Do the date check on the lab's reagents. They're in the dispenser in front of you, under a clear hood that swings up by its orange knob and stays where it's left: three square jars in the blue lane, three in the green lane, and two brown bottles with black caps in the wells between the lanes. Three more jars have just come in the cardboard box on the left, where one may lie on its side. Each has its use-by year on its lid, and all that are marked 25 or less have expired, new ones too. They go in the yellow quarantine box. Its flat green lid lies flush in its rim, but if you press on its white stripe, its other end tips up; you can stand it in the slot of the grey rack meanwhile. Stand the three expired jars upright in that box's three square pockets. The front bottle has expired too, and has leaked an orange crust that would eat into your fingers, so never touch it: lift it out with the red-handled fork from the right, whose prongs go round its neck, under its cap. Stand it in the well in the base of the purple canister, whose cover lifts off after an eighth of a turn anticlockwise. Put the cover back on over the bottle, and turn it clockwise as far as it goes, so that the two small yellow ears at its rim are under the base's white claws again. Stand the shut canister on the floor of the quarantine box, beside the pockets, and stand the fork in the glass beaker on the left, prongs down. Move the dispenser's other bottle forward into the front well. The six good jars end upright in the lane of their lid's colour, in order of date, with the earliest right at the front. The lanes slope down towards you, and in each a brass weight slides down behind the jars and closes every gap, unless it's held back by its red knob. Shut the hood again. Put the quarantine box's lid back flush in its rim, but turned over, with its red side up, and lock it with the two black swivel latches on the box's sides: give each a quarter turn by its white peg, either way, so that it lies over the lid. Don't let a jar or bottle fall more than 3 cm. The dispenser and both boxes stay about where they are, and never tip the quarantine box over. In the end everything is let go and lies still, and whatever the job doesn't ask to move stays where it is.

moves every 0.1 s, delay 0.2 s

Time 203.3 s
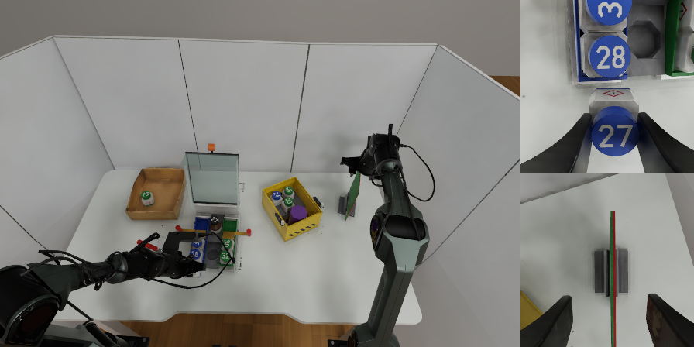C549 R586682407508594532596502472054 L448711334522592532598479493032

hold
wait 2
R502509503502500499500 L500498506
R504519506505501498500 L501496512499499500490
R503523508504500499500 L501494524
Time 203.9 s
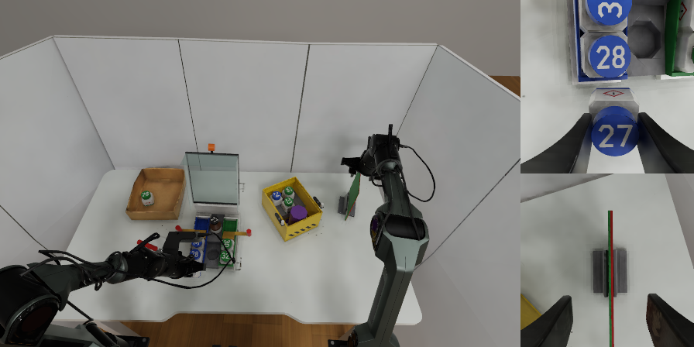C549 R586683407508594532596501472054 L448711334522592533598479493032

R503519508501500500500 L501494531
R502514508499500501500 L501494531
R501516508497500501500 L501494527
R500511504 L501497515
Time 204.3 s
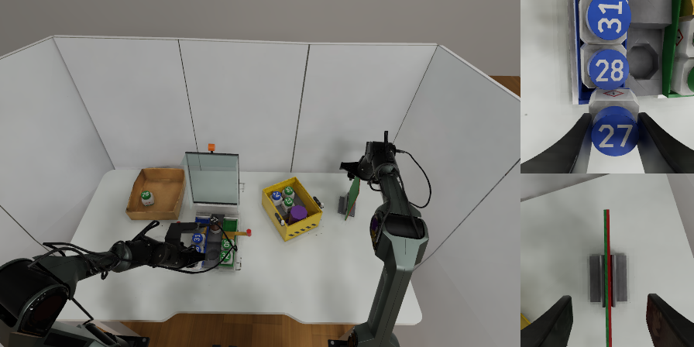C549 R587689409509594534596501471054 L448709341522592531598479495032

R499505501 L500499507
L500501502
R499498501
L497506502501500501490
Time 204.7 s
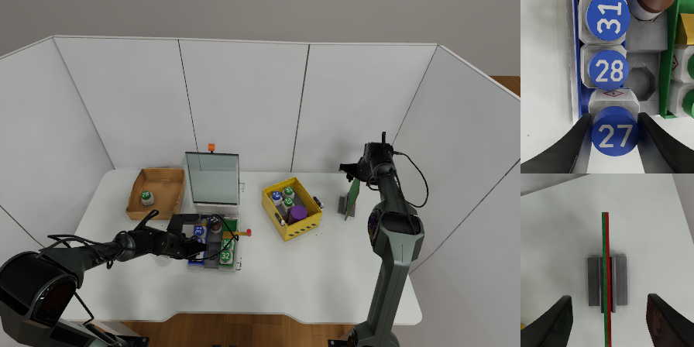C549 R588693410509595531596501471054 L448708346522592532598479494032

L495510503
R499501500500499501460 L493514504501499501490
R499501500500499501460 L492515504
R499501500500500501461 L499515502501498508490
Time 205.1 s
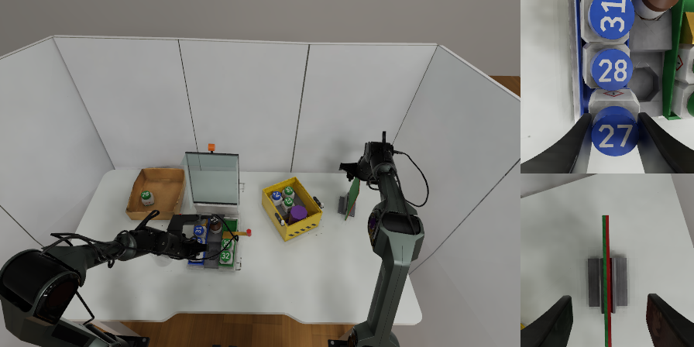C549 R588692410509595531596501471047 L448709347521593531598480494032

R499501500500500500480 L504512500501497513490
L505509499501496512490
R499497500 L503506499501497511490
R499494499 L501504499500498508490
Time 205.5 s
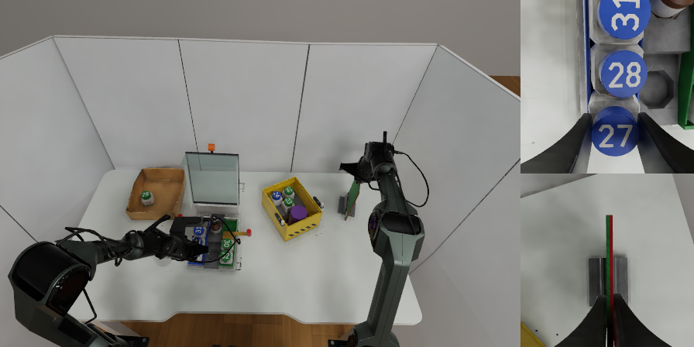C549 R588692410508595531596501472004 L448714348512594533599489496032

R499491499501500500497 L501504499500499506490
R499489500 L500504499500499505490
R499487500502500499497 L500504498500499505490
R499485500 L500503498499499505490
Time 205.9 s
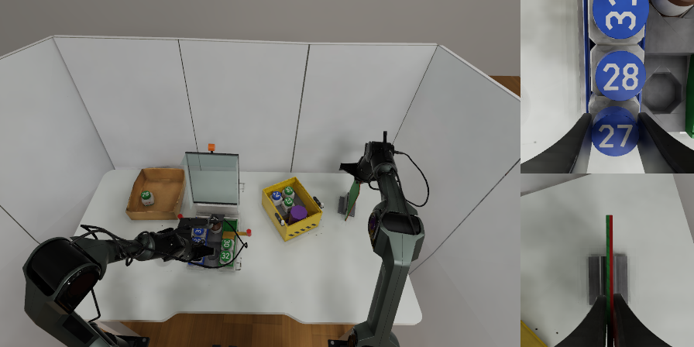C549 R588692410508595531596501472004 L449715348505594534600495498032

R499486501503500499497 L500502499499499504490
R499485501503500499497 L499501499499500503490
R499486501503500499497 L499501498
R499487501503500499497 L499501498
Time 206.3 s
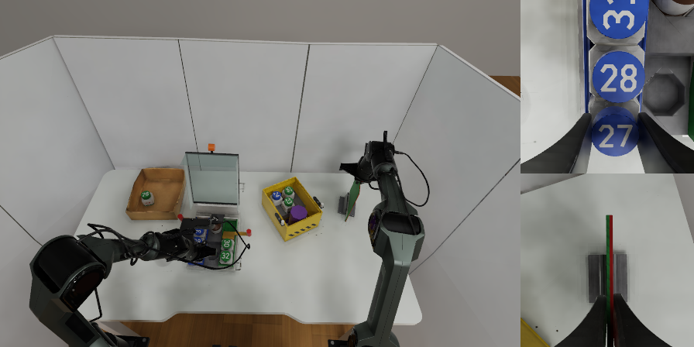C549 R588692409508595530596501472004 L449715348502594533600498499032

R500488501503500499497 L499500498
R500488501 L499500498
R500491501 L498500498
R500495501 L498501499
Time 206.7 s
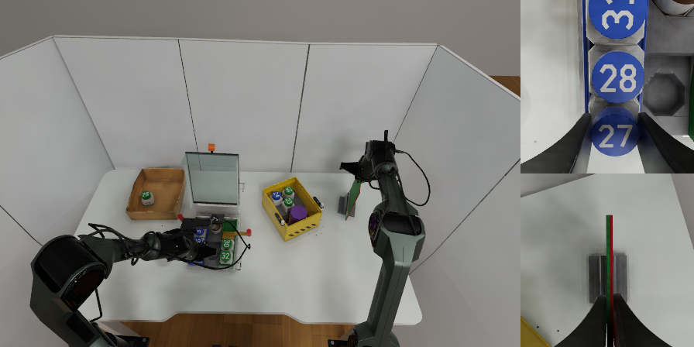C549 R588690410508595532596501472004 L449715348502594533600499499032

L498501499
hold
hold
hold
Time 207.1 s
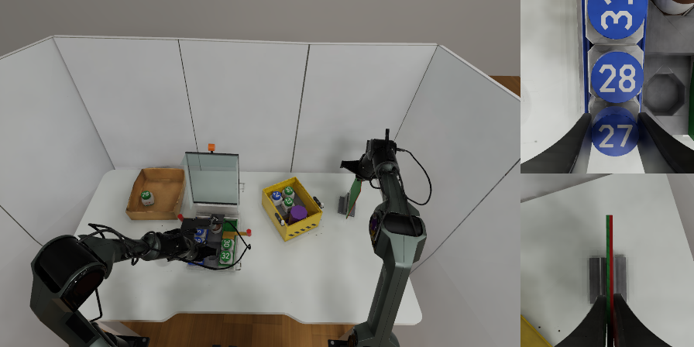C549 R588689410508594532596501472004 L449715348502594533600499498032

R499491500 L499500499500500501514
R499482499502500499497 L500500499500500500510
R499475498503500499497 L500489497500500500508
R499471498503500499497 L500477494
R499479498 L514474498500499500505
R499489498 L529478504500498499505
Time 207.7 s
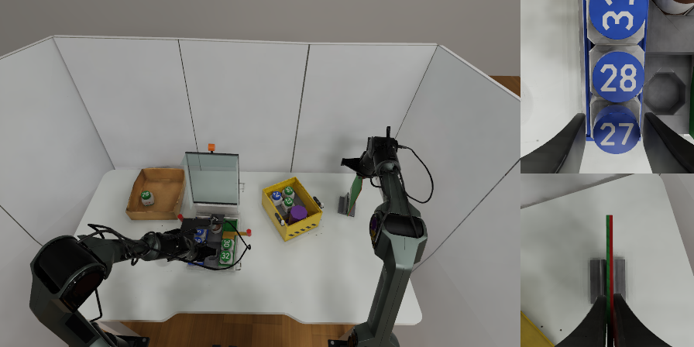C549 R588684410509593535596501472004 L449714347501594533600500498042

R499497498 L532485506500497498500
R507500502502497495497 L534489507499496498505
R516499506504495490497 L535491507498495498505
R518499507505494488497 L531493506498496499500
